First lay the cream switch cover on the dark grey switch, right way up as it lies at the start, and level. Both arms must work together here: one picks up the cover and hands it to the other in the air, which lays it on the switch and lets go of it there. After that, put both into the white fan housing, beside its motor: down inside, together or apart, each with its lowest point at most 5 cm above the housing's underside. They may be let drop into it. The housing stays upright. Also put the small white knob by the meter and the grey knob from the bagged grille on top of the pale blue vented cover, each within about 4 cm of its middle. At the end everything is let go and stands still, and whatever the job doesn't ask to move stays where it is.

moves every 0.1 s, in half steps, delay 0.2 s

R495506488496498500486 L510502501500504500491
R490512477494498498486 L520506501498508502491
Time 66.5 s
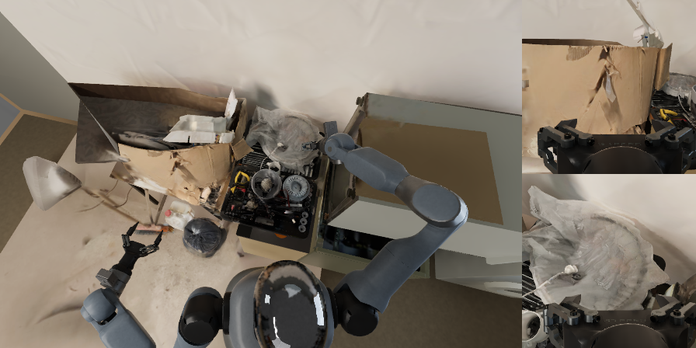C566 R561755402490585552598500519103e614651296 L395749307529526592596499470104e432753172

R481522457488496499474 L538510502496514504485
R476528441484494497482 L550514503496518504489
R481522453488496499489e482482499 L542512503496514502493
R481522453488494497483e480478499 L544514503496516504489e477474489
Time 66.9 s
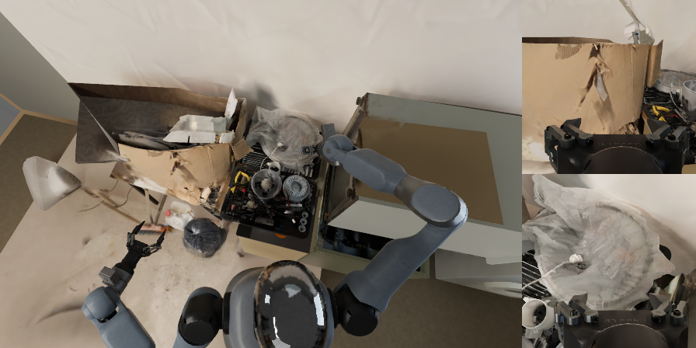C566 R558758396489588547598501521082e614651296 L400750307535527590593500464091e430751172

R480528445486494497485 L558516502496522504491e469468490
R476532435484494497489 L566518502494524504493
R487522459490496497500 L540512501496514502500
R485520459490496497486 L544512501496516504491
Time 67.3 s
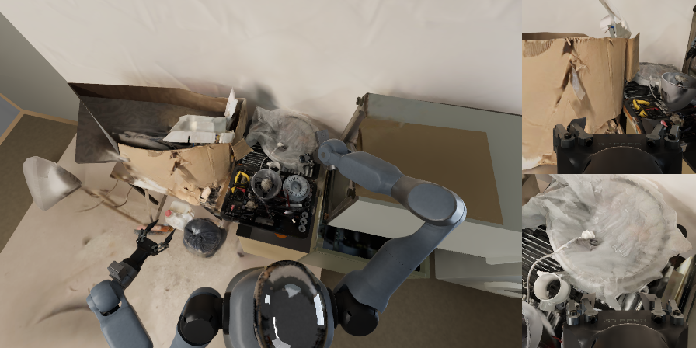C566 R553763386489592538597502524063e610648296 L410753308545531584588502452079e426747171

R483526447486494497486e476484504 L560518502494522506491
R476534433482492497490e470482506 L574518503494526506493e456470505
R487520461490496499500 L544510501496516502500e470472500
R489520461490496499488 L544514499496516502491
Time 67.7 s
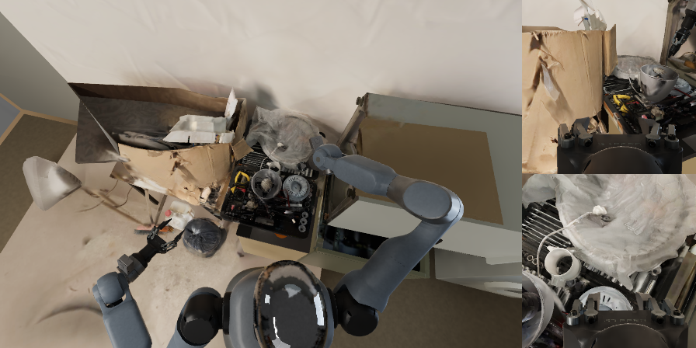C566 R549768376489595529596503528050e608647297 L421755308555535576581503441071e421745172

R487526447486496497488 L558518502496522504491
R480534431482494497491e471490510 L572518503494528506493
R489522457490496499500e474488506 L544510503496516504500e465476512
R493520458490496497489 L544510501498516504491e465474512
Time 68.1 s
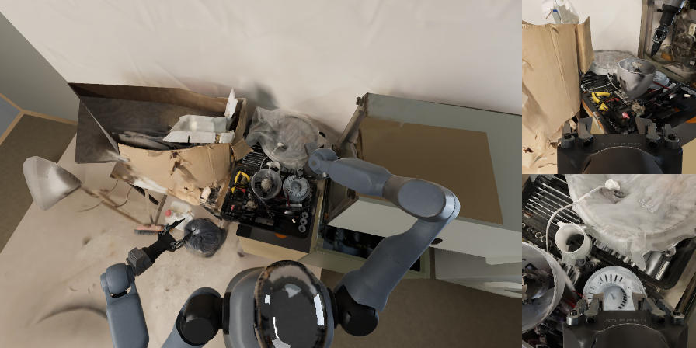C566 R546773366489597520595504530038e604645298 L432758309564539567571503430063e415741174

R491524446486496497489 L558518500494522504491
R486534431482492497492 L572518501494526506493
R493522456490496499500 L542510501498514504500
R491522456490496499500e472490506 L544510501498516502491
